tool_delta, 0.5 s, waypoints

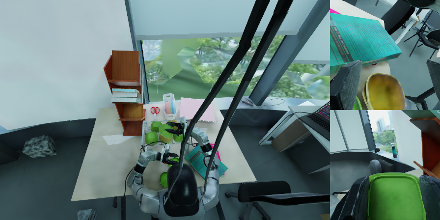R 6 690 487, -98 -13 17, 15 18 97, 48. L 69 848 352, 98 17 -9, 0 -49 -87, 63. Camera 1021, -1 74 67, 100 1 0

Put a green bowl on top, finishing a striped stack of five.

R449535517495456484456 L450498525512453510501
